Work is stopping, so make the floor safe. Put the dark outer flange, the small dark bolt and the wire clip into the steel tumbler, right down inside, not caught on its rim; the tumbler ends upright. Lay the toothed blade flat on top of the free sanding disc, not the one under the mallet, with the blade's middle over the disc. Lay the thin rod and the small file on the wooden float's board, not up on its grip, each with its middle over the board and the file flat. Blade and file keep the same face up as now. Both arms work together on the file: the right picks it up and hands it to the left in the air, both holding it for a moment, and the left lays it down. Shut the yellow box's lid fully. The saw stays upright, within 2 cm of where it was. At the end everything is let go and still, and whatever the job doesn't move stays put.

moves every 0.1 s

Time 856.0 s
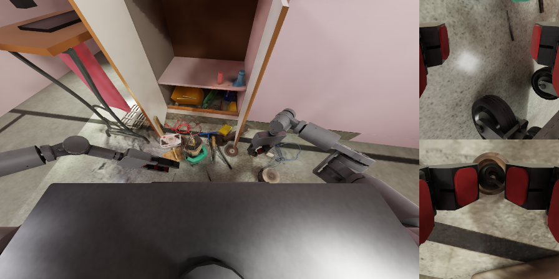C558 R590715350500600505401500487012e626600286 L434692311568573505573432494106e324576257 E500558

R500504502
R500504502
R499503502
R499502501
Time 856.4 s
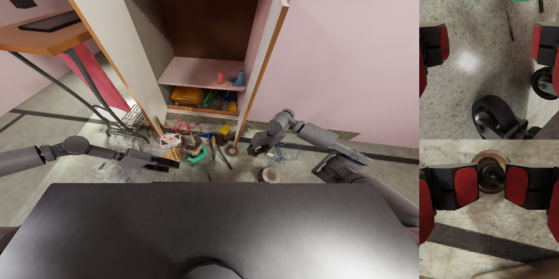C558 R590717351500600505401500487012e625600287 L434692311568573505573432494106e324576257 E500558

hold
hold
hold
R500500500500500499540
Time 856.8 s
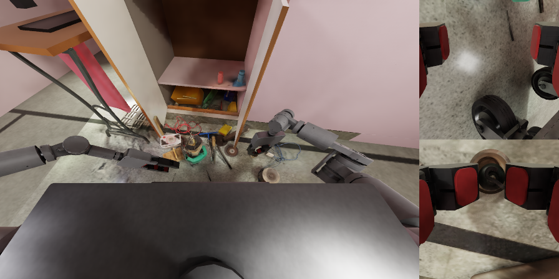C558 R590717351500600505401500487020e625600287 L434692311568573505573432494106e324576257 E500558

R501499500500500499540
R500498500500500500540
R500498500500501500540
R500497500500500500540
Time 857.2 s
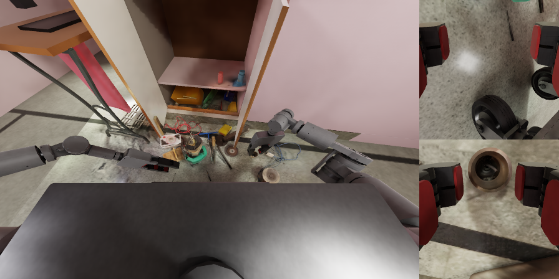C558 R589716351500600505401500487087e625600287 L434692311568573505573432494106e324576257 E500558

R500495500500500500532
R501493500500500500512
R500491500
R500489500
